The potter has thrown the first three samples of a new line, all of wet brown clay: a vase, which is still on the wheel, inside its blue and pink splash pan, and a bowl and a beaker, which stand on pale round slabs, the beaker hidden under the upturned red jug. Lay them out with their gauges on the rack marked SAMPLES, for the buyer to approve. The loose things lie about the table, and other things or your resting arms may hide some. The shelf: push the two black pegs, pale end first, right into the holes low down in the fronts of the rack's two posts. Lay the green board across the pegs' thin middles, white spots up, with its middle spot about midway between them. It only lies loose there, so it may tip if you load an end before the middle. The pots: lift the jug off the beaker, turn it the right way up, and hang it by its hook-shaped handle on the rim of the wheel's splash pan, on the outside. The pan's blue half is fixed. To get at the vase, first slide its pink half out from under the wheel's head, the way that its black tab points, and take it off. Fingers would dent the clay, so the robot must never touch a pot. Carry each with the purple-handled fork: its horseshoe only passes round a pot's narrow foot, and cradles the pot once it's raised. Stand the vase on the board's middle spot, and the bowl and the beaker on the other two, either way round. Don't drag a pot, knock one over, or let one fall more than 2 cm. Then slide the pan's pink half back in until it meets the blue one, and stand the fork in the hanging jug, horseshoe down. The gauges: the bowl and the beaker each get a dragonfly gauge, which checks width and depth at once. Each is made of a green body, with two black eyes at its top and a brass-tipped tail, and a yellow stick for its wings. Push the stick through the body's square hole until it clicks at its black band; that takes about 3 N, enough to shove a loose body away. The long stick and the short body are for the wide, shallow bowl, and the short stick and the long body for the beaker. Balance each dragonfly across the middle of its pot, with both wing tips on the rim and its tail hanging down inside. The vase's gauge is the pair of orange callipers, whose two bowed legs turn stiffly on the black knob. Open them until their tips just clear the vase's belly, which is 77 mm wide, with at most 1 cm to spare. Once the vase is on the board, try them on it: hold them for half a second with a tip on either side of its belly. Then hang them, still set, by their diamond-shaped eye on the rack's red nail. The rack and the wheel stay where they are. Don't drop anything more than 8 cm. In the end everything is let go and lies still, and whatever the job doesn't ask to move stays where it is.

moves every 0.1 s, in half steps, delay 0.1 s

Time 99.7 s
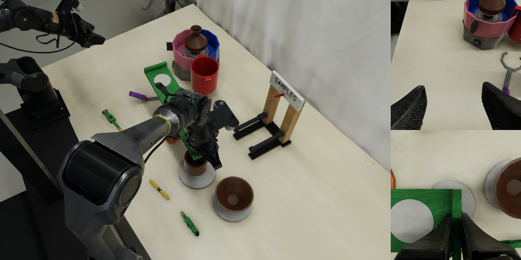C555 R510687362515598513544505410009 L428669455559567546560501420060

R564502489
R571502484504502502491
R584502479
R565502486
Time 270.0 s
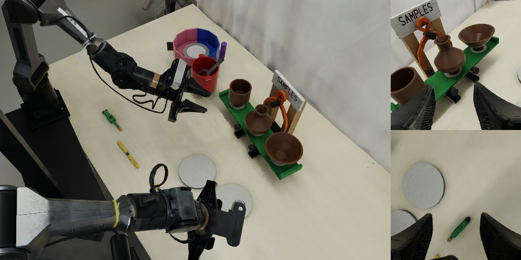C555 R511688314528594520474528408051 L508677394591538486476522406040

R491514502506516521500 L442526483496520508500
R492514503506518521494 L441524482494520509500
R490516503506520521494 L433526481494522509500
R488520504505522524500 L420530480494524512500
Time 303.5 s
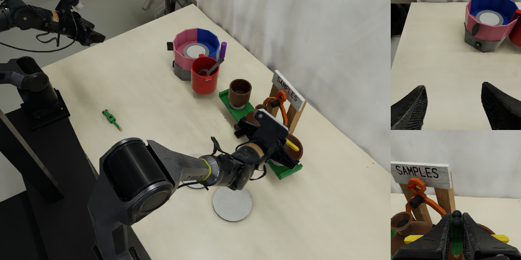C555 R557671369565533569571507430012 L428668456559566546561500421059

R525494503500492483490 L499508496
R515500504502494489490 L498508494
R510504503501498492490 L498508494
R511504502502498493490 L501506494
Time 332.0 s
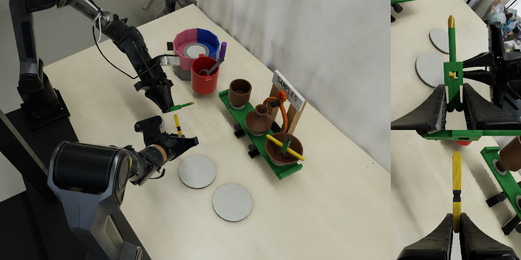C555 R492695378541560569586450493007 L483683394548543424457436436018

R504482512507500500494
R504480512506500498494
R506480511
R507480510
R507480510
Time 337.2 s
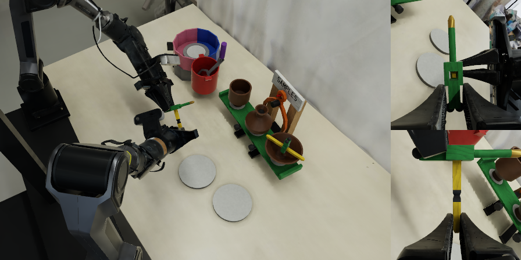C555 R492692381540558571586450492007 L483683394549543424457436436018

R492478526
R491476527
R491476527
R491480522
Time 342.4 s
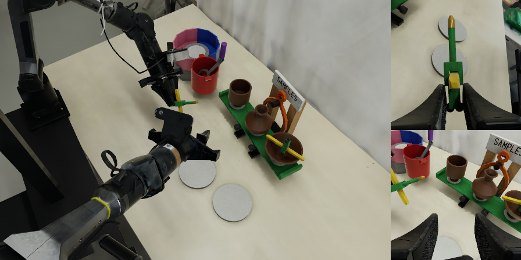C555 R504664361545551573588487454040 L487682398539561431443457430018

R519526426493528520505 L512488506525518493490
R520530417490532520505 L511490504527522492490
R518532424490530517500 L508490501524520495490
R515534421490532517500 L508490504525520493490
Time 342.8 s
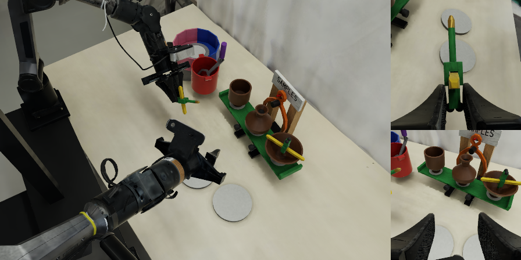C555 R508663349552555566580495441046 L489680400535569437433471431018

R515536414490534517500 L512490506528522494490
R512534426492530516500 L511492504524518495490
R508536424490532517508 L512492506525518493490
R506536418490534517508 L513492508530520493490
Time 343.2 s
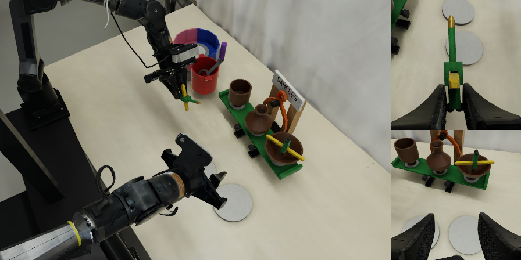C555 R511665338559559555569498428048 L491679402531577444425484436018

R505534431491530514500 L511492504524518495490
R502534426492532513500 L512492506528518494490
R500534417492538513500 L516492508530520493490
R499532433492530513500 L514494505525516493490
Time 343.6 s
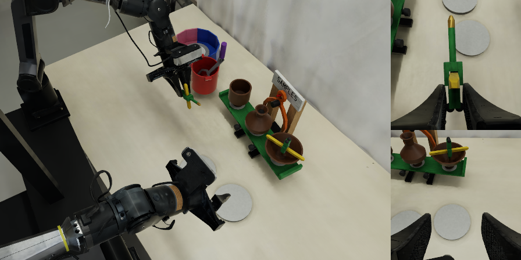C555 R513666326565563542555500416054 L494679404529583453418497443018

R496526435494530512506 L515492506527516492490
R493518435496532511506 L517492510531520491490
R494516449497524510500 L521490511538522491490
R495518471496514508500 L522488513542524489490
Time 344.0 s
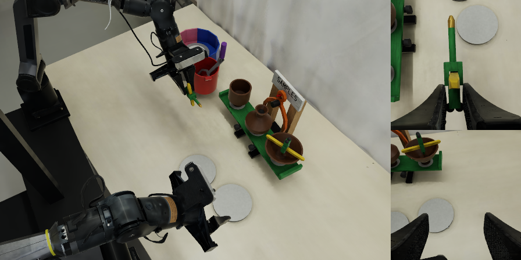C555 R513666316570565531540501408059 L496678405528589465412510454018

R498516487496504505500 L524488515543524490490
R498516494 L526486515542524489490
R496514495 L528484514542524489490
R498516497 L528484514544524489490
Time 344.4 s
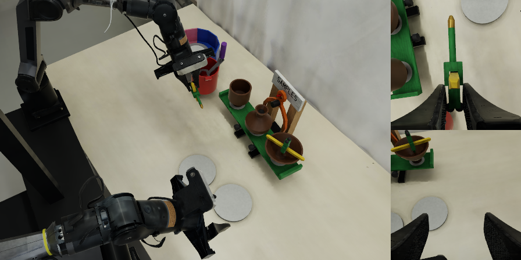C555 R513667314570566528537500407059 L500677408529594482407523471018

R498516497 L528482514544524489490
R498516497 L528480514546524488490
R498516497499502506500 L531478514546522488490
R498516497499502506500 L532476513546522488490
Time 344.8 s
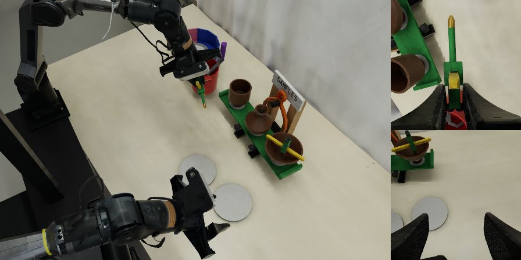C555 R513667314570565528537500407059 L504675411533594501406533492018

R498516497499502506500 L532476513544522489490
R498516497499502506500 L532474513544522489490
R498516497499502506500 L536470511545522486490
R496516498 L537468509546522485490
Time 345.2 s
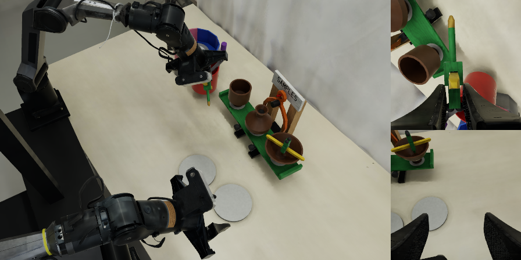C555 R513667314570566528537500407059 L509672413539590519408538512018

R496514498 L539466505545522483490
R499510498 L544464502545522483490
R499508498 L544460499544522482490
R499508498 L544460499545522483490
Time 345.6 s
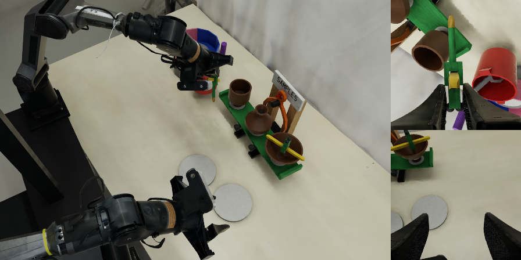C555 R512667314570566527536501407059 L515669414547581535413537533018

R497510500 L542460499545522483490
R498508501 L543458497545522483490
R498508501 L542462496546522485490
R499508498 L539468495548522487490
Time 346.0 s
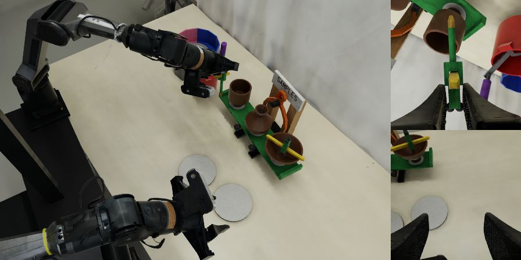C555 R512667314570566527535501406059 L520665415557567548420531552018

R499508498 L541468494548522487490
R498508501 L541468491546522485490
R498508501 L541472491546522488490
R498508501 L541476491546522488490
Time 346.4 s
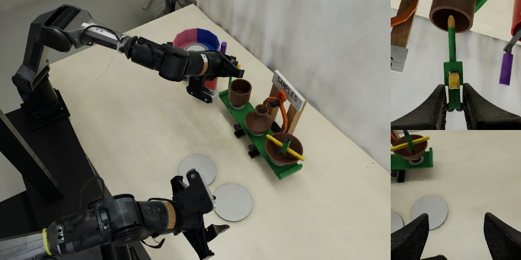C555 R512667314570566527535501406059 L527661415566550556429520567018

R499508498 L540486500544518489490
R499508498 L535492506541516491490
R499508498 L529496508532512493490
R499508498 L518502507519508496490
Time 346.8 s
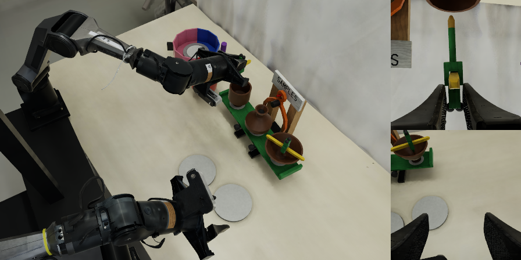C555 R512667314570566527536501407059 L533660416574533559437505577018

R499508498 L511508504509504496490
R498508501 L505510504505502496490
R498508501 L505512504
R498508501 L504512502
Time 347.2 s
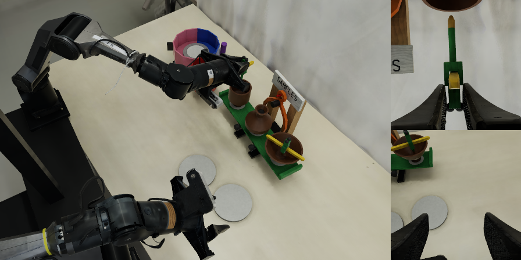C555 R512667314570566527536501407059 L534662416576529559438501579018

R499508498 L504514502503500498490
R499508498 L504508502
R499508498 L501504502
R498508501 L501498502
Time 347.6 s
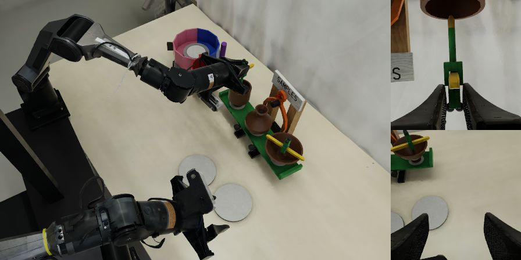C555 R512667314570566527535502406059 L534665416576529559438501579018

R498508501 L501494502
R500506500 L501492502
L501494502
L501494502
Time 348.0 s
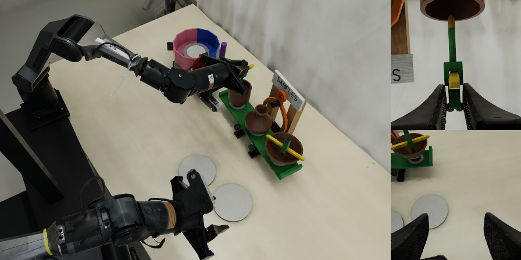C555 R512668314569567527535501407059 L534665416576529559438500579018

L501492502
L501492502
L501492502
L501492502
L501492502
L500494503
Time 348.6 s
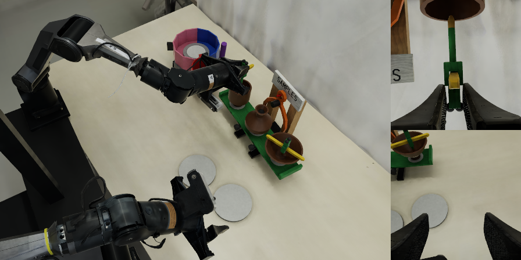C555 R512669314569567527535501407059 L535665416576528559439500579018

L500496503
hold
hold
hold
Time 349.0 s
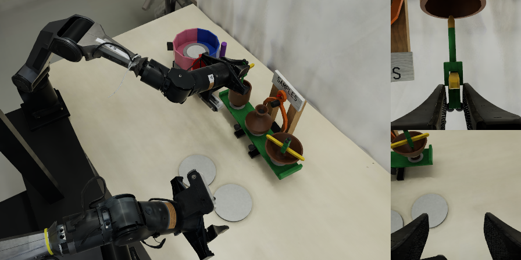C555 R512669314569567527535501407059 L535664417576528559439500579018

hold
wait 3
L498506501
L497518502500500497490
L498526504502498496490
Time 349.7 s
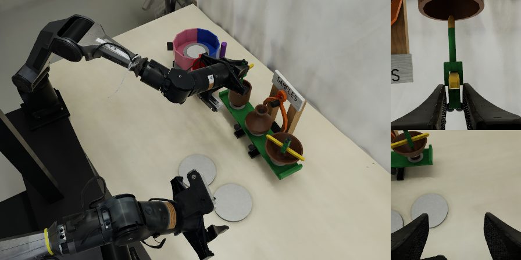C555 R512669314569567527535501407059 L534665417576528559439500579018

L499532506
L501538504
L502546503
L503546500
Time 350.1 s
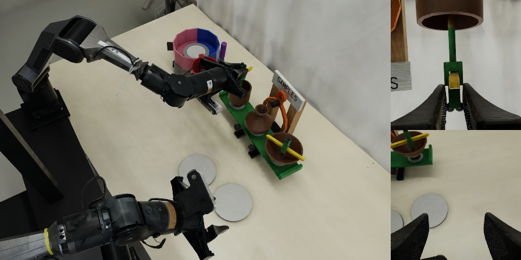C555 R512669314569567527535501407059 L534669417576526559438501579018

L503542500
L502536499
L502524499
L500522500
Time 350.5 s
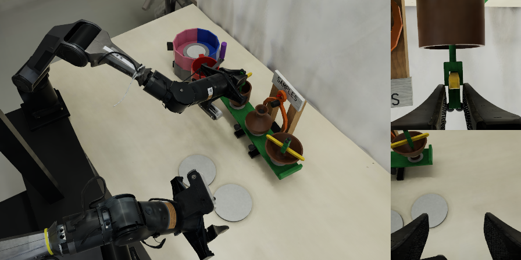C555 R512669314569567527536501407059 L535675417576526559438501579018

L500522500
L500524500
L500522500
L498520501
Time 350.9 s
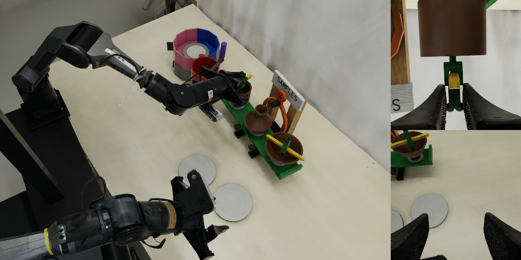C555 R512669314569567527536501407059 L535677417576526559438502579018

L498520501
L498518501
L498514501
L498512501
